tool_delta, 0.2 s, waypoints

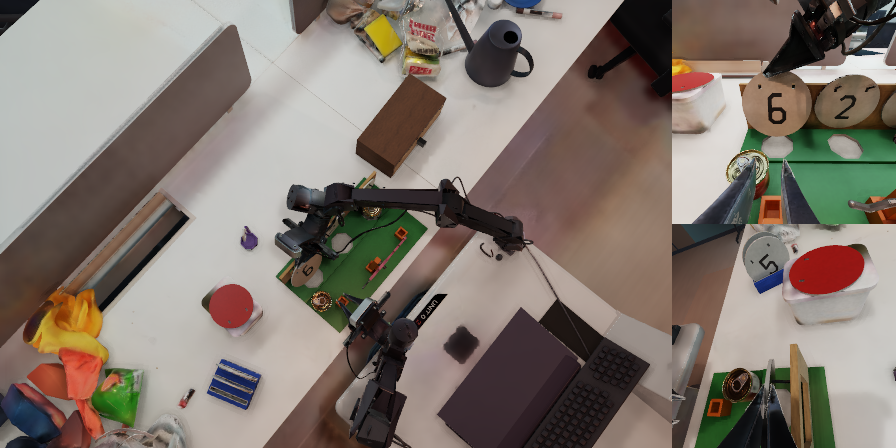R -91 1362 234, -37 59 -72, -74 29 61, 4. L 21 1398 147, -75 17 64, 65 0 76, 19. Camera 1498, 0 97 24, 100 0 0

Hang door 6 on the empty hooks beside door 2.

R501499500499500499496 L500500500500501500501
